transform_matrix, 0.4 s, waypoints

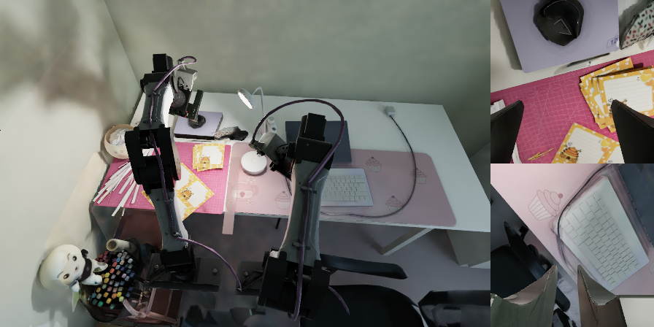R 238 -165 208, 43 17 -89, 81 -50 30, 19. L 490 212 166, 56 -12 -82, -25 -97 -3, 84. Camera -163 -49 856, 55 4 -83, 8 -100 1
right matrix: 0.387 0.814 0.434 0.238 0.852 -0.496 0.169 -0.165 0.353 0.304 -0.885 0.208; gripper: 0.019
left matrix: 0.790 -0.252 0.559 0.490 -0.222 -0.967 -0.123 0.212 0.572 -0.027 -0.820 0.166; gripper: 0.084

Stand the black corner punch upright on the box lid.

done
